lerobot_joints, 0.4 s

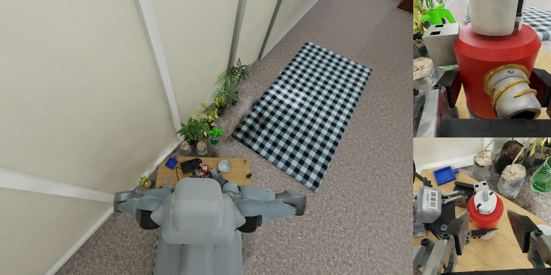R joints -37 27 -51 140 61 -25 44, 301 -47 322, 57 43 -70, 63 -78 3, 51. L joints 50 -44 53 -101 -28 -18 -27, 339 -30 223, 70 -67 -27, -69 -72 -1, 68. Camera -4 -20 1557, 42 -1 -91, 2 -100 2
{"right_j1.pos": -36.6, "right_j2.pos": 26.7, "right_j3.pos": -51.3, "right_j4.pos": 139.5, "right_j5.pos": 61.2, "right_j6.pos": -24.7, "right_j7.pos": 44.0, "right_grip.pos": 51, "left_j1.pos": 49.8, "left_j2.pos": -43.8, "left_j3.pos": 52.9, "left_j4.pos": -101.1, "left_j5.pos": -27.6, "left_j6.pos": -18.1, "left_j7.pos": -27.2, "left_grip.pos": 67}

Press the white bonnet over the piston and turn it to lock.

{"right_j1.pos": -36.8, "right_j2.pos": 25.5, "right_j3.pos": -51.4, "right_j4.pos": 140.7, "right_j5.pos": 61.3, "right_j6.pos": -24.6, "right_j7.pos": 44.0, "right_grip.pos": 51, "left_j1.pos": 49.8, "left_j2.pos": -43.8, "left_j3.pos": 52.8, "left_j4.pos": -101.0, "left_j5.pos": -27.6, "left_j6.pos": -18.1, "left_j7.pos": -27.3, "left_grip.pos": 99}
